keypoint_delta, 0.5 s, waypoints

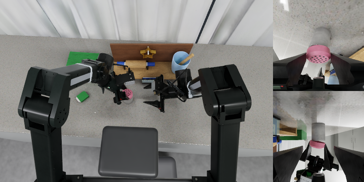R 32 742 278, -93 38 3, -4 -1 -100, 67. L -60 742 286, 53 85 -7, -21 21 95, 53. Camera 814, -1 93 37, 100 2 0

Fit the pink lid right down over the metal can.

R500500500500500504500500495 L504503491499497496493509522
